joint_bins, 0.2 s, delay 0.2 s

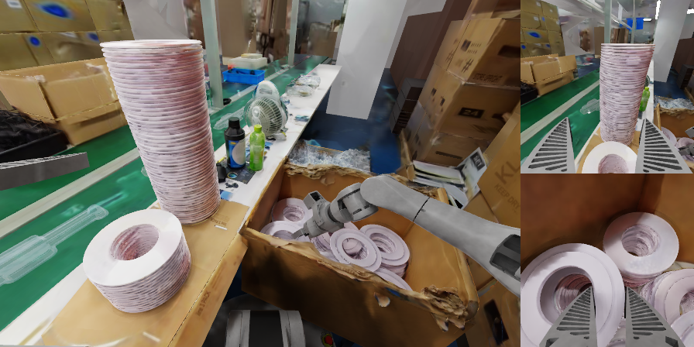R joints -37 -48 -50 -99 75 -59 -19, 407 -141 -127, 38 26 -89, 48 -88 -5, 53. L joints 127 6 -142 -167 -140 64 -2, 123 330 385, 93 0 -36, 0 -100 2, 119. Base. Camera -113 25 543, 81 -1 -59, 0 -100 2

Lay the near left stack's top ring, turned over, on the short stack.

130 112 141 130 142 129 149 84 128 128 128 128 128 128 128 252 128 128 128
